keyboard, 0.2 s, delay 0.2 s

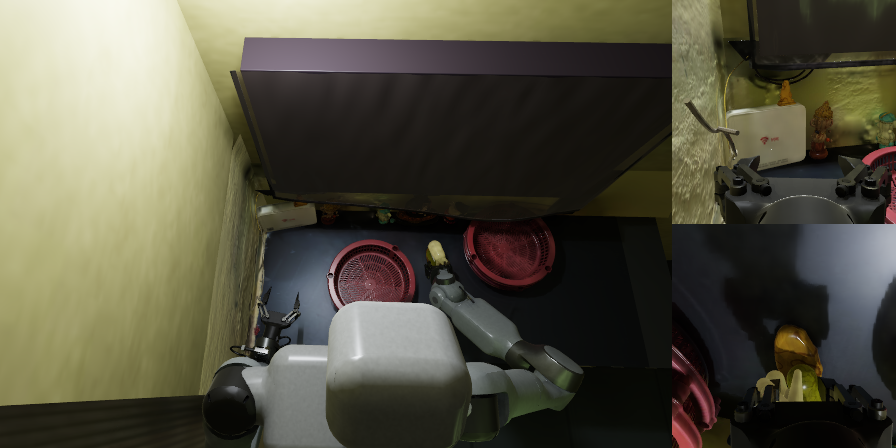R 350 1501 430, 13 81 57, -98 20 -7, 42. L -178 1335 286, 19 26 95, 98 1 -19, 89. Camera 1540, -1 93 36, 100 1 0

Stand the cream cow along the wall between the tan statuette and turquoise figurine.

R> a19 r23 w11 i1 q4 x42
